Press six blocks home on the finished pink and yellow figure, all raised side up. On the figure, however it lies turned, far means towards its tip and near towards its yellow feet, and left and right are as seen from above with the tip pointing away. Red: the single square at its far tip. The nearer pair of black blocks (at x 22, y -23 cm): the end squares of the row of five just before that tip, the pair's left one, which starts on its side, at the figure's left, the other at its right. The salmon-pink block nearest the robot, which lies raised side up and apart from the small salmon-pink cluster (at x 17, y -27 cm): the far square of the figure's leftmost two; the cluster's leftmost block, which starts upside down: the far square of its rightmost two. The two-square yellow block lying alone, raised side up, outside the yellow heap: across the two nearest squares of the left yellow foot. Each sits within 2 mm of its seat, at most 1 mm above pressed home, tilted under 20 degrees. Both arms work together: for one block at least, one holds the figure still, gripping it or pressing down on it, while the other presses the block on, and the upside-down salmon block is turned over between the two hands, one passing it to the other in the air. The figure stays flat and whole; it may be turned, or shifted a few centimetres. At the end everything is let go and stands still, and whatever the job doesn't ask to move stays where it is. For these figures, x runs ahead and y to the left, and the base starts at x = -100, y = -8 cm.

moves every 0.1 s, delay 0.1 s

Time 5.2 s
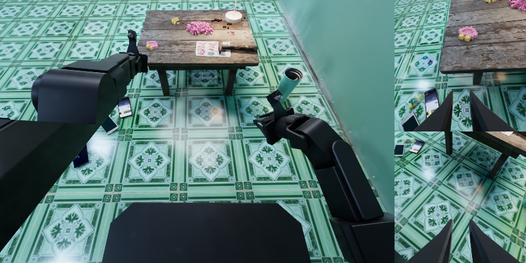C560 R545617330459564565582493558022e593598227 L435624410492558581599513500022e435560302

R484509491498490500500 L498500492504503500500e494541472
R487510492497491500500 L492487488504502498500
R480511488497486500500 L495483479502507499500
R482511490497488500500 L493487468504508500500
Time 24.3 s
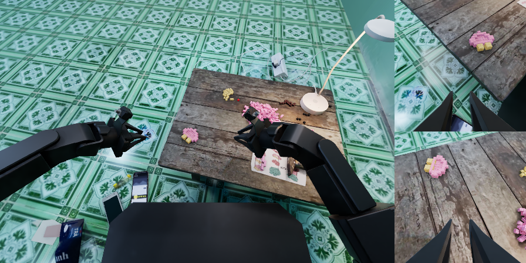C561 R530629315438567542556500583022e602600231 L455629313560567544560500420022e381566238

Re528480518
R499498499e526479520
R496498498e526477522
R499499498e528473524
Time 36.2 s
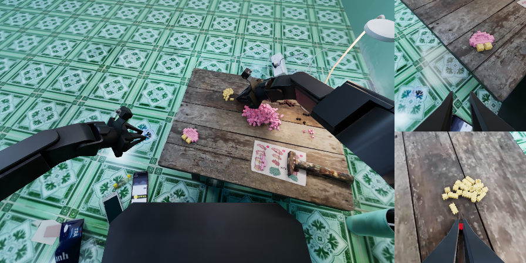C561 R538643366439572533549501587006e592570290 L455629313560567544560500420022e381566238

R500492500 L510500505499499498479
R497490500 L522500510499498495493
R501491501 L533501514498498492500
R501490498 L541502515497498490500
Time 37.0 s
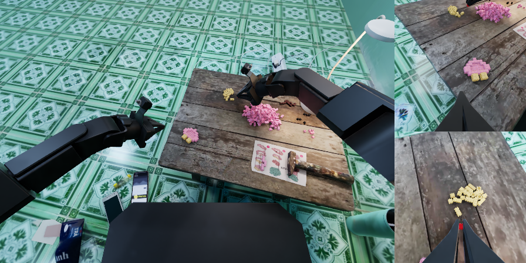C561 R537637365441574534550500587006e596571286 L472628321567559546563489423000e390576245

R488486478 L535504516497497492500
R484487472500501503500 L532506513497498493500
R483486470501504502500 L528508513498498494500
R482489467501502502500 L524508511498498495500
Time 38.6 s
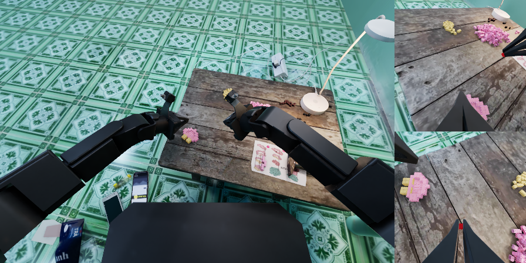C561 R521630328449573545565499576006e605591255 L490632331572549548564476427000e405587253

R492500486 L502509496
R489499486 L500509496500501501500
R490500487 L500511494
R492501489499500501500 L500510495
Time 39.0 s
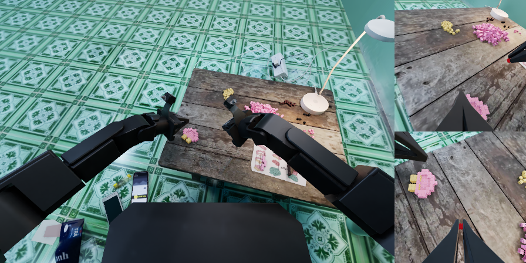C561 R520630324449573546566498575006e605593252 L490632330573549548563477426000e405587253

R494502491 L500510495
R494501493 L499511494499501501500
R495502494 L498512493
R495502494 L497513494
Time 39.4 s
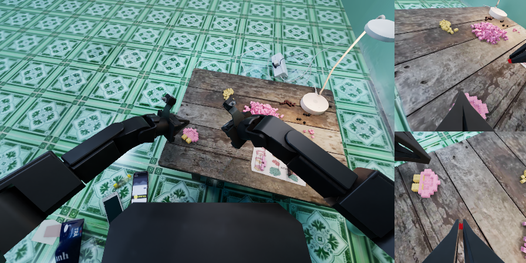C561 R520630323450573547567499574006e605593251 L491633330574548547563477425000e405587253

R495502495 L496512494500501501500
R496501496 L496511495
R498501498 L495511496
L496510497
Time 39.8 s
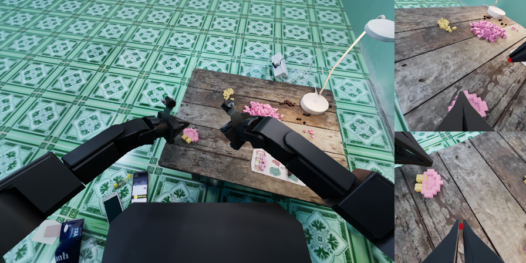C561 R519631321449573546567499575006e604594251 L491634329574548547562478424000e405587252

L497509496
L497509497
L498506497
L499503499
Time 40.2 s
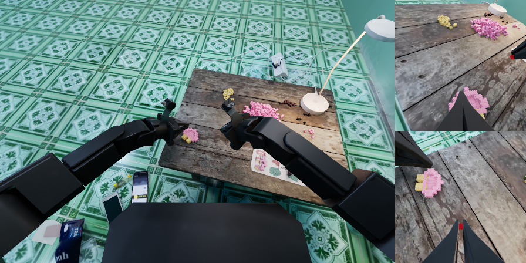C561 R519631321449573546566500575006e604594251 L490636328574549547562478425000e405587252

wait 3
R497500501 L499502499
R495500502 L498504498500500501500
R489500505 L498506497
R487500509500501500500 L498506496500501501500
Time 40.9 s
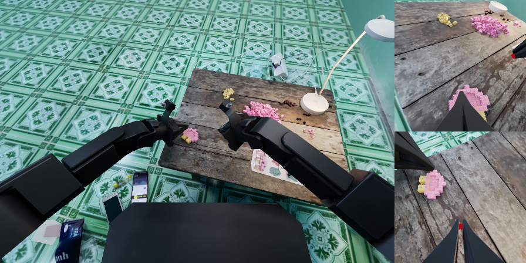C561 R517631321448573545566500575006e603594251 L490637327574549546562478425000e405587252

R481500514 L498505497
R479498520500501500500 L497505498
R477496523 L497505498
R476497523501501500500 L497506497500501501500
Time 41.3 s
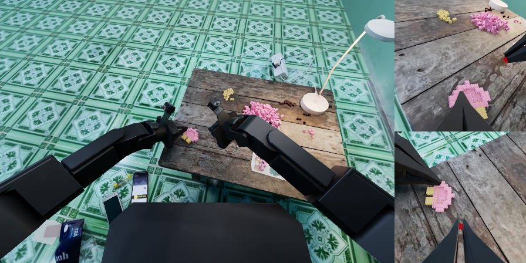C561 R507631323447573544566502575006e595597254 L489639326574550546562479424000e404587251

R477500521 L497506497
R478500520500502500500 L497505498
R483501519 L498504498
R486504517 L498505497
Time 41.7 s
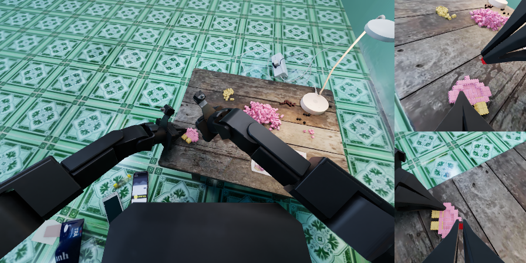C561 R497631327447572544567504574006e586599260 L488640325574550546561480424000e404587251

R493506514 L498505497499500501500
R496506513 L498505498
R501505511 L498506497
R502504510 L498507496
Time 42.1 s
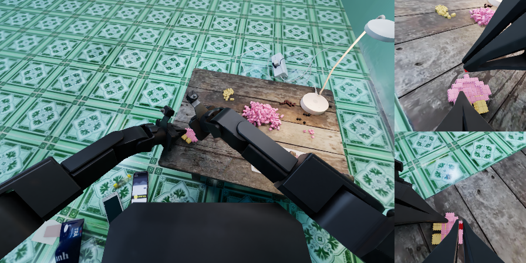C561 R492634329447572544567504574006e581599262 L488641325574550545561480423000e404587251

R505503508 L497507497
R505505506 L498507496
R506506504502500498500 L497507497
R508509502 L498507497
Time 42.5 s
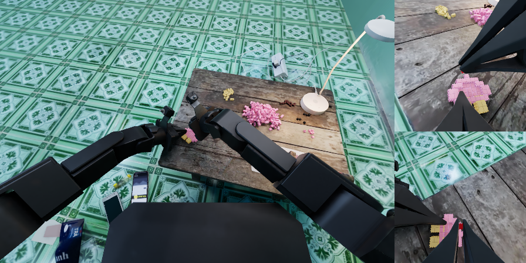C561 R492635330447572545567503574006e581599262 L488641325574550546561480423000e404587251

R508508502 L497507497
R508509502 L497507497
R507510500499500498500 L497507497
R508511500 L497507497
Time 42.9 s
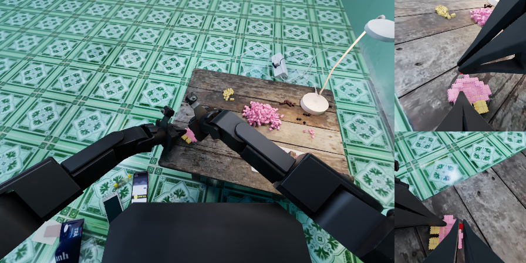C561 R492635330446571546567502574006e581599262 L488641325574550546561480423000e404587251

R509511500 L497507497
R510511500 L498506497
R510511499499500498500 L498506497
R510510500 L498506497
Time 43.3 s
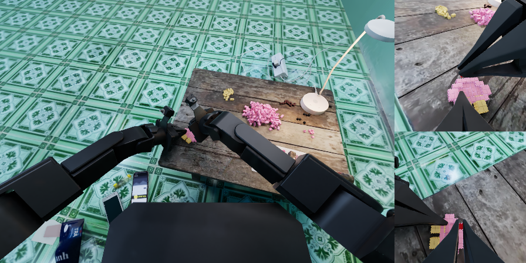C561 R492636329446571545566503575006e581599262 L488641325574549546561480423000e404587251

R511509502 L498506497
R510508502 L498506497
R510507502 L498506497
R508506502 L498506497
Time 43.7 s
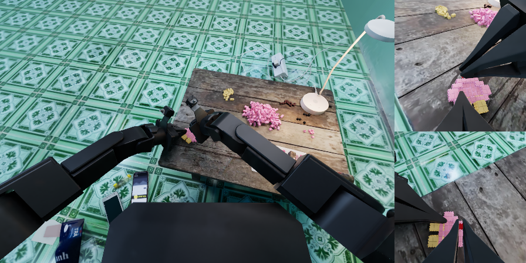C561 R493638329447572545566502575006e582599262 L488641325574549546561480423000e404587251

R503503501 L498506497
L498506497
L498506497
L498506497
L498506497
L498506497
L498506497
L498506497
R501501500501499499500 L498506497
R502502500 L498506497
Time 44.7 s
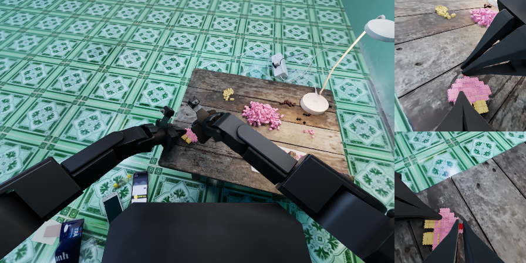C561 R494639329447572545566502575006e582599262 L488641325574549546561480423000e404587251

R503504499 L498506497
R502504499 L498506497
R502504498501499499500 L498506497
R502505497 L498506497
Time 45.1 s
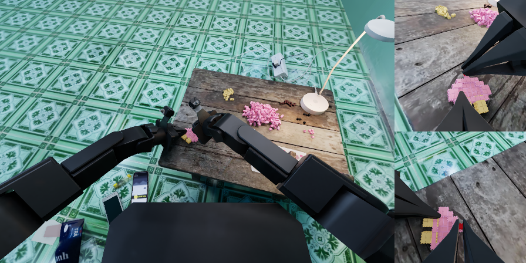C561 R495639329447572545566501575006e583599261 L488641325574549546561480423000e404587251

R502506497 L498506497
R502506497 L498506497
R501506496 L498506497
R501505496 L498506497
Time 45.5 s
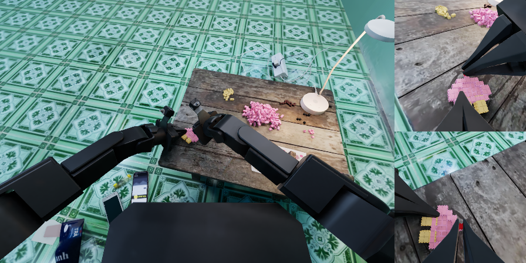C561 R495640329447572545566501575006e583599261 L488641325574549546561480423000e404587251

R501505496 L498506497
R501505496 L498506497
R501505496 L498506497
R501505496 L498506497
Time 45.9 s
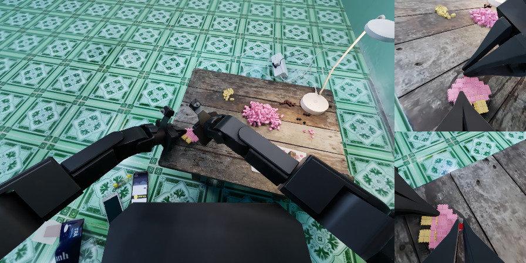C561 R495640329447572545566500575006e583599261 L488641325574549546561480423000e404587251

R501505496 L498506497
R501505496 L498506497
R501504497 L498506497
R501504497 L498506497
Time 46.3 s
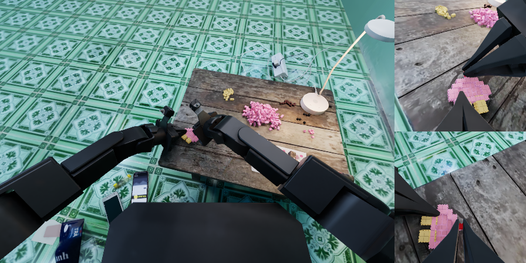C561 R495640329447571546565500576006e583599261 L488641325574549546561480423000e404587251

R501504497 L498506497
R501504497 L498506497
R501504497 L498506497
R501504497 L498506497
R501504497 L498506497
R501504497 L498506497
R501504498 L498506497
R501503498 L498506497
R501504498 L498506497
R501503498 L498506497
R501503498 L498506497
R501503498 L498506497
R501503497 L498506497
R501503497 L498506497
R501505497 L498506497
R501504497499499499500 L498506497
R501504498 L498506497
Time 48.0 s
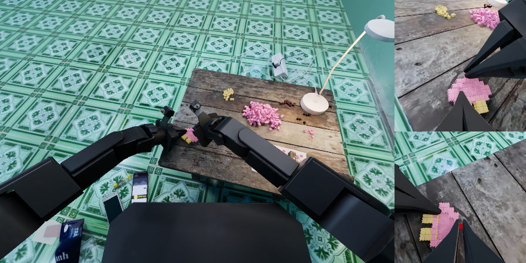C561 R495641328447572546565500576006e584599260 L488641325574549546561480423000e404587251

R501504498 L498506497
R501504498 L498506497
R501504498 L498506497
R501504498 L498506497
R501504498 L498506497
R501504498 L498506497
R501504498 L498506497
R501504498 L498506497
R501504498 L498506497
R501504498 L498506497
R501504498 L498506497
R501504498 L498506497
R502506497 L498506497
R503509496498500498500 L498506497
R503509495 L498506497
R503509496 L498506497
R503509496 L498506497
R503509496 L498506497
R499500501500500500500 L498506497
R496491505501500501500 L498506497
R496491505 L498506497
R496492505501500501514 L498506497
R496492505501500502510 L498506497
R495491506502500502506 L498506497
